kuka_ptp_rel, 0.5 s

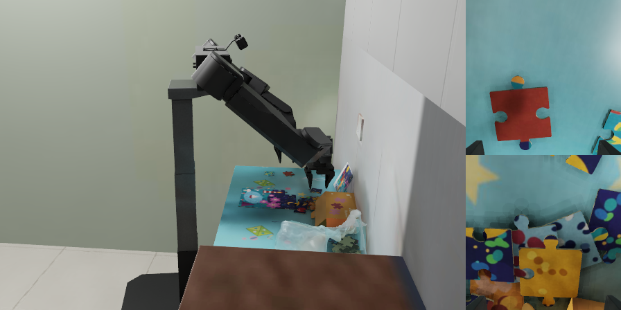R joints -50 4 79 -58 -42 34 72, 533 31 65, 0 0 -100, 100 -1 0, 62. L joints 45 -55 -79 83 35 -45 -39, 457 308 73, 0 -16 -99, -100 -10 1, 59. Torso joints 20. Base. Camera 49 -1615 811, 8 94 -34, 100 -8 0

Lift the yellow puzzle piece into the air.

R: PTP_REL {A1 0.00, A2 0.03, A3 0.23, A4 0.00, A5 -0.16, A6 -0.03, A7 -0.20}
R: GRIP(61.8)
L: PTP_REL {A1 0.00, A2 -0.55, A3 0.62, A4 0.29, A5 0.00, A6 -0.17, A7 0.10}
L: GRIP(60.3)
